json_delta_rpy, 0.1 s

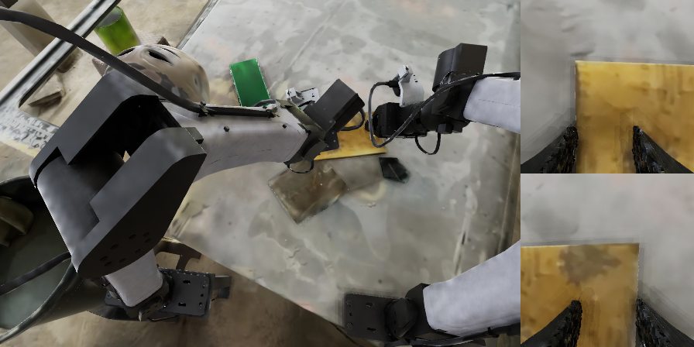R 399 -204 22, 36 36 -86, 21 -93 -30, 42. L 358 -58 24, 52 -14 -84, 17 -95 26, 42. Camera 53 0 552, 36 9 -93, 11 -99 -6

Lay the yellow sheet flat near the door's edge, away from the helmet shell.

{"right": {"position": {"x": 0.0, "y": 0.0, "z": 6.7}}, "left": {"position": {"x": -0.6, "y": 2.6, "z": 3.1}, "rotation": {"roll": 0.5, "pitch": 0.2, "yaw": 0.0}}}
